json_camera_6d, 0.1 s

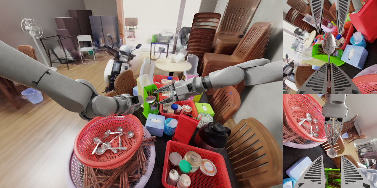R 94 18 639, -74 26 62, -28 -96 6, 53. L -13 52 676, 40 2 92, 26 96 -14, 7. Base. Camera 746, 1 -81 -58
{"right": {"position": [0.094, 0.018, 0.639], "rotation": [-0.610, 0.130, -0.781, -0.285, -0.956, 0.063], "gripper": 0.053}, "left": {"position": [-0.013, 0.052, 0.676], "rotation": [0.877, -0.294, -0.380, 0.261, 0.956, -0.137], "gripper": 0.007}, "base": [0.000, 0.000, 0.000]}

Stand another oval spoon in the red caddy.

{"right": {"position": [0.094, 0.020, 0.638], "rotation": [-0.613, 0.113, -0.782, -0.271, -0.960, 0.073], "gripper": 0.055}, "left": {"position": [-0.012, 0.051, 0.676], "rotation": [0.877, -0.286, -0.386, 0.253, 0.958, -0.135], "gripper": 0.000}, "base": [0.000, 0.000, 0.001]}
